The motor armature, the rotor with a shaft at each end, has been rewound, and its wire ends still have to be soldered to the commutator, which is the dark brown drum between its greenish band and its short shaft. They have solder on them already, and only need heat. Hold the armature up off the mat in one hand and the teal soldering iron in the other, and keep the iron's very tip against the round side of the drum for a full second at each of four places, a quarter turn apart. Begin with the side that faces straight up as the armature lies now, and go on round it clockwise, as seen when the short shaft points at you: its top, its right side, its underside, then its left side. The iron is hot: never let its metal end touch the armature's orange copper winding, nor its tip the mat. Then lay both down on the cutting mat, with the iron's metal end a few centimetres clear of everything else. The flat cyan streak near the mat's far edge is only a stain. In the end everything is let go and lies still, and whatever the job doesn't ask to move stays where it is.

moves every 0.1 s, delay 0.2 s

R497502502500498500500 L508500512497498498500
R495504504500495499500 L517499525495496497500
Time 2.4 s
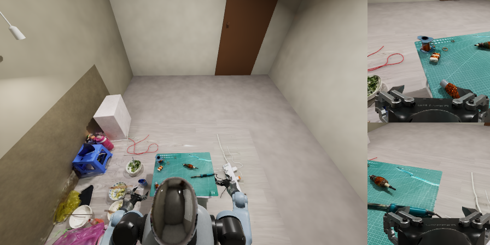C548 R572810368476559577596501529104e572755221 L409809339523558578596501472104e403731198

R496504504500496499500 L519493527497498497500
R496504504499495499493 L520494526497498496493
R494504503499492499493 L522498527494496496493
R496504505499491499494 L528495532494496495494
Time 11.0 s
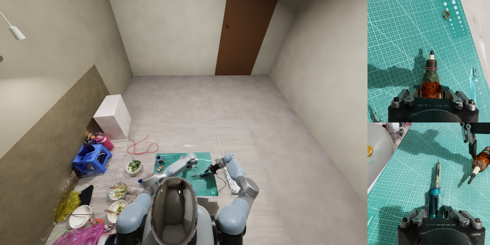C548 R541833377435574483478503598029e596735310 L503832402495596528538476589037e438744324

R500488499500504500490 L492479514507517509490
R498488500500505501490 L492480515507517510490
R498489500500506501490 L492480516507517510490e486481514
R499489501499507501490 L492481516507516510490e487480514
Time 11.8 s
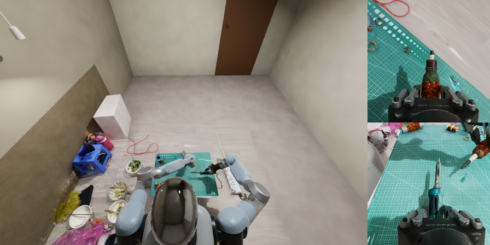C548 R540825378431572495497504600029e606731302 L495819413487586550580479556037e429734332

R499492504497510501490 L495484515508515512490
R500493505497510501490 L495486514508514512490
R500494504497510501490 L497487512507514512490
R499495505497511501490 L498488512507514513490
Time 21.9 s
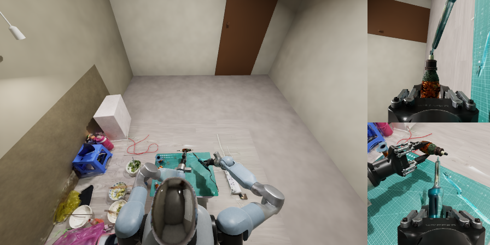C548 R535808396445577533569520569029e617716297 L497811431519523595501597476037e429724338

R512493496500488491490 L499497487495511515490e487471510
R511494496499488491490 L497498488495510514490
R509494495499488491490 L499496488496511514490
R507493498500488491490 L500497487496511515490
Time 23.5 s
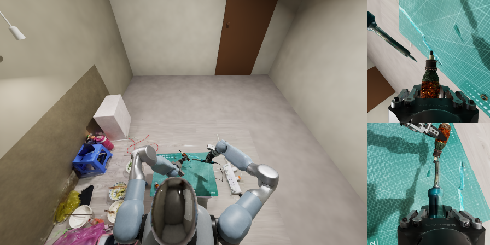C548 R542800395468594506524502597029e610697318 L497811413532559574428566478037e433685349

R498502498500497497490 L500499498500503504490e494499499
R499503497499496497490 L498501497499502504490
R497502496499498498490 L501499497499501503490
R500502497 L501498500
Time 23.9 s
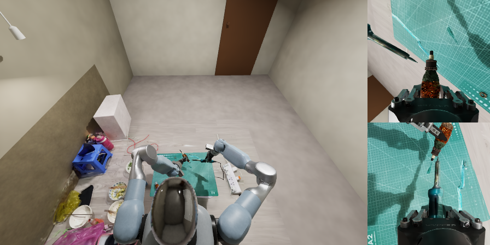C548 R541800396471596505519500598029e609695320 L497811411532562571423561481037e434683349

R501502496e499496502 Le496501500
R502502496e499496502 Le496502500
R501502497
R500502498
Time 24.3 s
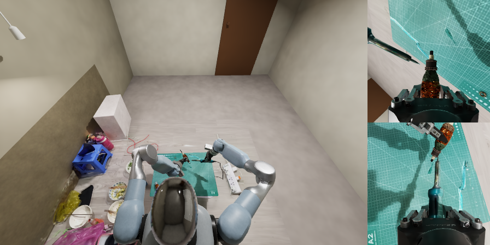C548 R540800396472596505518500598029e608694321 L497811411532563571421559482037e434682349

R500501498
hold
hold
hold
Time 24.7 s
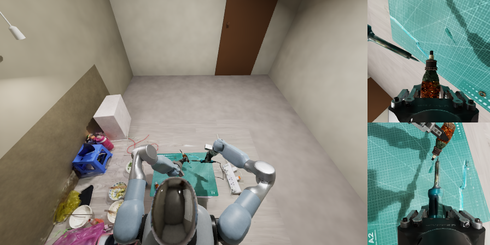C548 R540801395472596504518501598029e608694321 L497811411531563571422559482037e434682349

hold
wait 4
R497501500
R494502499
R493502498
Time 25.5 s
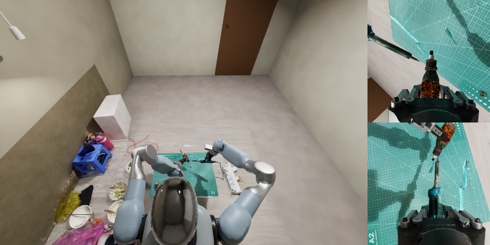C548 R540801395473596505518500598029e607694322 L497811411531563571422559482037e434682349

R492503499
R492503501
R494502501e495496505
R498500500e497495503
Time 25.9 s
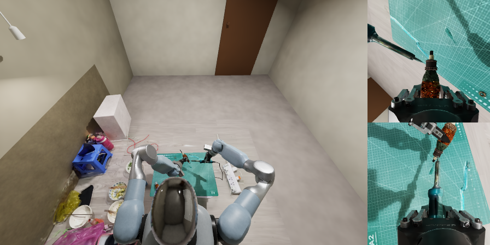C548 R538802395473596504518501598029e607694322 L497811411531563571422559481037e434682349

hold
hold
hold
hold
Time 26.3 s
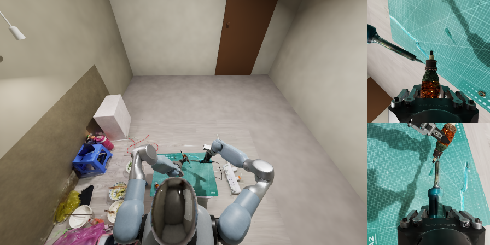C548 R537802395473596505518501598029e606693323 L497811411531563571422559481037e434682349

hold
hold
R498501500
R498501501
R498501500
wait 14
R507497498500499501490 L500499499499501499490
R515494496500498502490 L500498499497501497490
R518496495502497506490 L497496496493501493490
R518500498504496509490 L491495495489500490490e459496493
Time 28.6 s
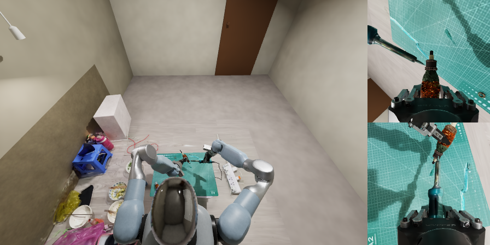C548 R538801394471596504517501599029e607694322 L498811410533564569422560481037e432682349

R516504498504496510490 L488494493487500488490e452497490
R514505499504496510490 L489494492486500487490
R513506500505496511490 L492495490486501487490
R513507500504496511490 L492494492487501487490
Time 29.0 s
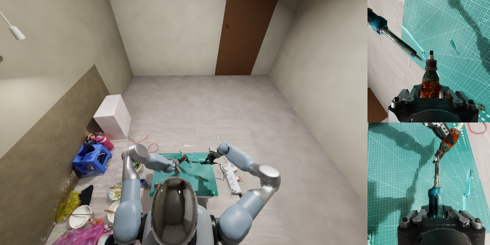C548 R541801392458591506509498600029e612695316 L497809407545569557431567473037e420680347

R513508500504496510490 L491494493487500487490
R512508500504495510490 L491495493486500487490e472507489
R511509500504496510490 L492495492486501487490e474510489
R509510499504496510490 L492497491486500488490
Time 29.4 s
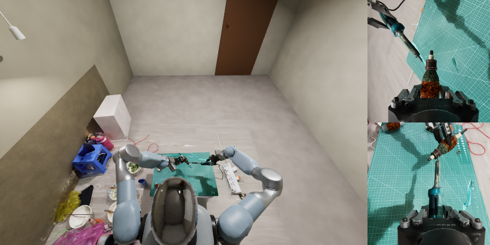C548 R542804391441580507499491600029e615699312 L497806400562568538445573459037e408680343

R505508499504496509490 L493498491487500489490
R502507499503496508490 L495498491489501490490
R501505499503497507490 L494499493490500491490
R501505499503498506490 L494500494491500492490
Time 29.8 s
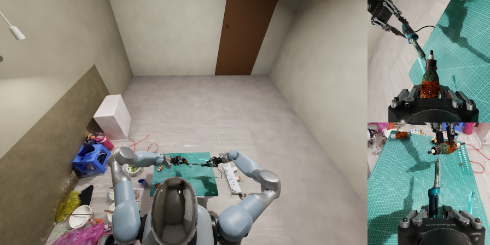C548 R542807389429570506494485599029e614704311 L496803396574562524456573447037e402683340

R503503500502499503490 L494501496494500496490
R502502500502499503490 L495502497495499496490
R500500500502498504490e498511497 L497499494493500494490e490513494
R502502500501499503490e498511497 L496501496495499496490e490512494
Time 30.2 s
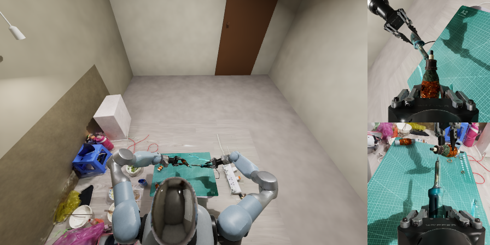C548 R540808388424564506491481598029e613708311 L496802394580558518462571441037e399687339

R502501501501499503490 L496501498496499497490
R501501500502499503490 L498499495495500496490
R503501500 L497501497496500497490
R505501501 L496502499
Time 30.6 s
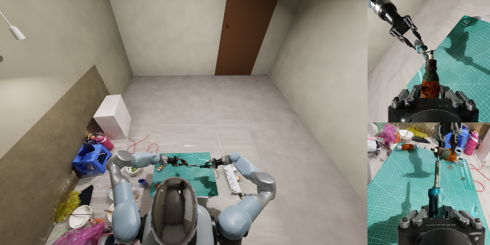C548 R538808387420560505490479597029e612711311 L496801391583554513465569436037e398690338

R505499503 L496502500
R505499503 L497502499
R505499503 L498502499
R505499503 L498502499
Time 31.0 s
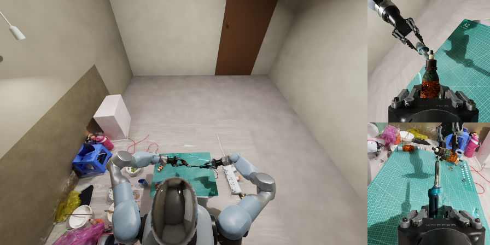C548 R538809386420560505490479597029e611711311 L496802391584553513466569436037e398691338

R505499503 L498501499
R504500502
R502500501
hold
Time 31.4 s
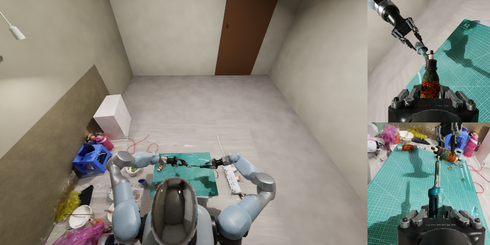C548 R539808387420560505490478597029e612711310 L495802391584553513466568435037e398691338

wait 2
R498499500
R495498500
R494498499
R493498498
R496499499
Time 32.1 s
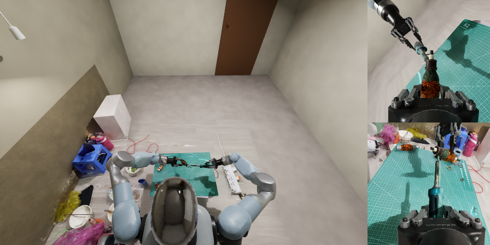C548 R538808387420560505490478597029e612711310 L495802391584553513466568435037e397691338

R498500499
hold
hold
hold
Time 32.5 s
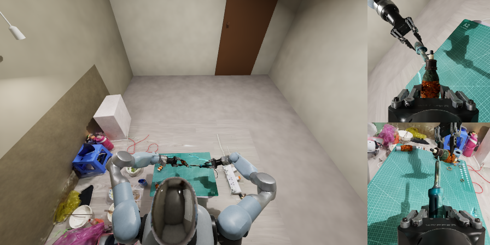C548 R537808387420560506490478597029e612711310 L495802391584553513466568435037e397691338

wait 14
R507502500499501500490 L500501501499498500490
R515505500499502500490 L500501502498496500490
R516509498498506501490 L499503503497491498490
R515512496496510501490 L498505505495486497490e485511490
R512512492495512501490 L498506504493483497490e484514488
R508510491495512501490e512505479 L501505503492482496490
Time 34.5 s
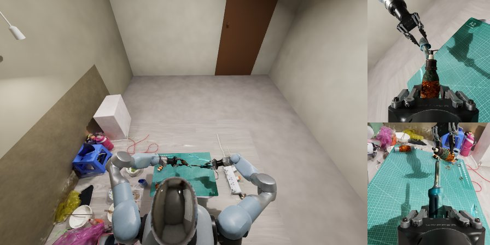C548 R540810386419559508496481598029e613711308 L495803393583553519474566430037e396692337

R505509490494512501490e511505478 L503504503493483495490
R504508490495512502490 L503505502493483495490
R503506490495512502490 L502505503493482496490
R504507489495512501490 L503504502493483496490
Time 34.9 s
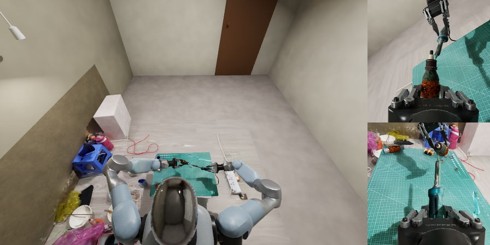C548 R541814383420557519515489598029e617713300 L494806395578551537500558419037e391697333

R500504490495511501490 L505503502493483496490e494515492
R498503489495511501490 L505504502493483496490e495516492
R496501492496510501490 L506502501494485496490
R496500493497508501490 L505501501495489497490
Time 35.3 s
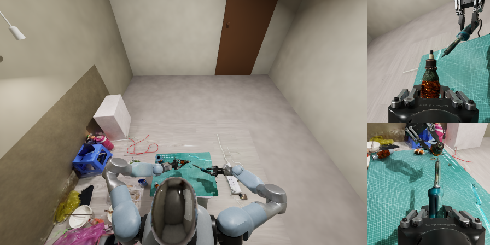C548 R541816379422557527530496595029e620712295 L494808397570552549521550416037e389701331

R498499496498505501490 L505500501497493498490
R499498497498505501490 L505500501497493498490
R499498499498506500490 L505501501496491497490
R499499499498504500490 L505500500498495498490
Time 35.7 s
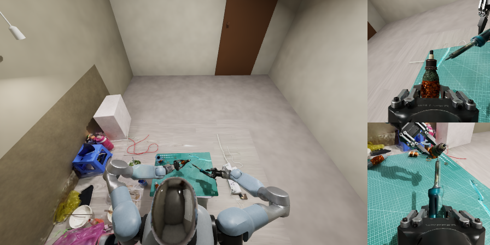C548 R538816377425557533541501591029e622711292 L495809398562554557538543418037e389705330

R499498499498503500490 L505500500499496499490
R500498501499504500490 L503500502498494499490
L505499500498497499490
R502500499 L505498499e499505497
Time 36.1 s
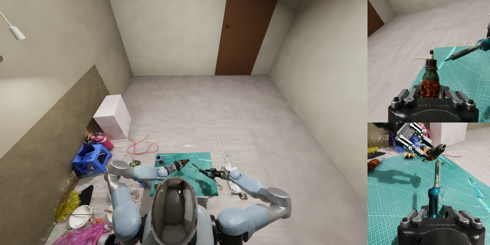C548 R536815377426557536546504589029e622711290 L495810399557555561546539421037e390707330

R505501501 L502499500e498504497
R505501501
R505500501
R505500501
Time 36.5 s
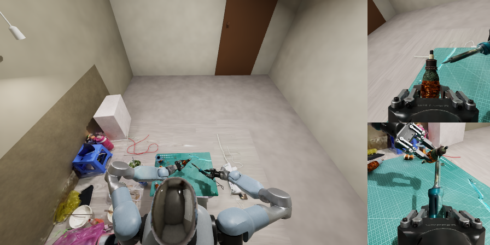C548 R536815376426557536546504588029e623710290 L497810398558555560547539420037e390708329

R504501501
R502501501
hold
hold
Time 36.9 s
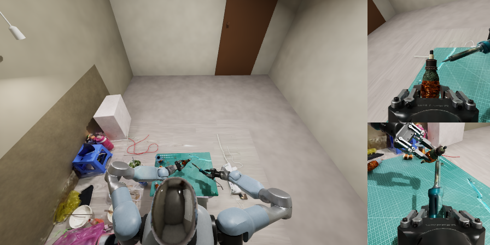C548 R537815376426557536547504588029e623710290 L497810398558555560546539420037e390708329

hold
hold
hold
hold
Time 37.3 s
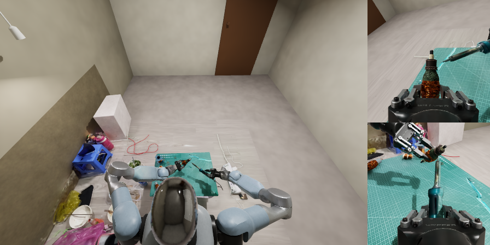C548 R537815377427557536547504588029e623710290 L497810398558555560546539420037e390708329

hold
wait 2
R498499501
R495498503
R495498503
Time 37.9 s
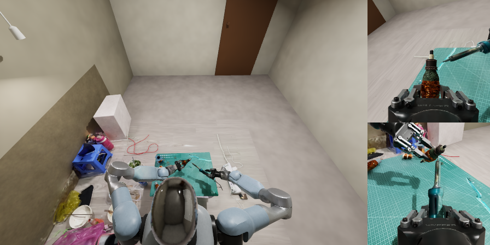C548 R537815377427557536547504588029e623710290 L497810398558555560546539420037e390708329

R493496504
R493496504
R493496503
R495497501
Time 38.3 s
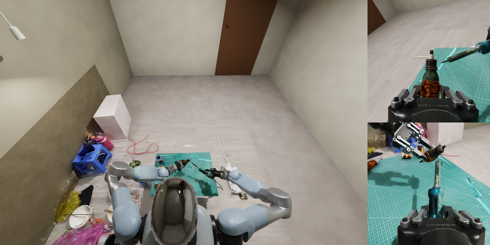C548 R536815378427558536547504588029e623710290 L497810398558555560546539420037e390708329

R497498501
R497498501
R497498501
R498499501
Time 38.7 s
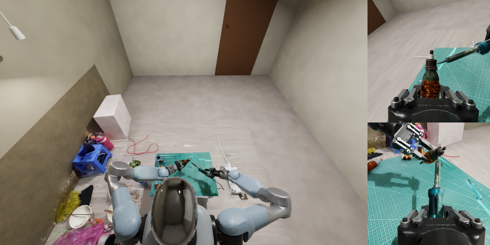C548 R535815378427558536547504588029e622711291 L497810398558555560546539420037e390708329

hold
hold
hold
hold
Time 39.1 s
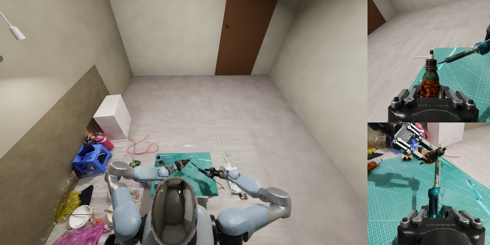C548 R535815378427558536547504588029e622711291 L497810398558555560546539420037e390708329

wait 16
R504501497 L494501496497500501490
R509502494 L487503493495501503490
R517505494499497498490 L482507491489502506490
R523508494498493496490 L479509491485502508490
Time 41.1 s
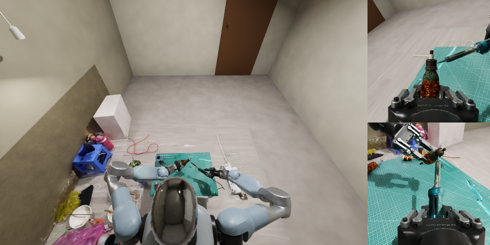C548 R535814378426556537547504588029e622711291 L495810397557558558545537419037e389706329

R520516500499489494490 L480507497485502509490
R514523502499485493490 L481510497485503510490
R506525502499484493490 L484514498485503510490e508492508
R507524504499485492490 L485516500485502509490e513496510
